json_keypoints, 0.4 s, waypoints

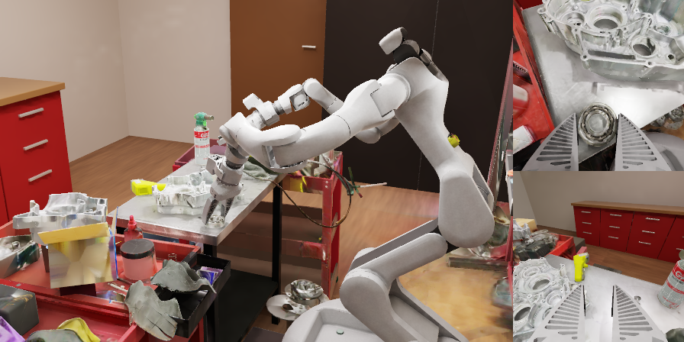R 671 -175 185, 80 32 -50, 37 -93 0, 48. L 538 173 26, 39 -18 -91, -43 -90 0, 69. Camera -211 1664 797, 35 -87 -34, -93 -37 0
{"right": {"points": [574.2, -213.5, 244.8, 657.9, -143.3, 184.5, 683.2, -206.6, 184.6]}, "left": {"points": [491.7, 194.8, 134.9, 518.9, 133.3, 26.1, 557.0, 213.3, 26.5]}}

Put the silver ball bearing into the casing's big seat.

{"right": {"points": [574.2, -213.5, 244.8, 657.6, -142.8, 184.5, 683.4, -207.1, 184.6]}, "left": {"points": [491.6, 193.0, 209.4, 527.7, 149.9, 100.6, 548.3, 193.2, 100.9]}}
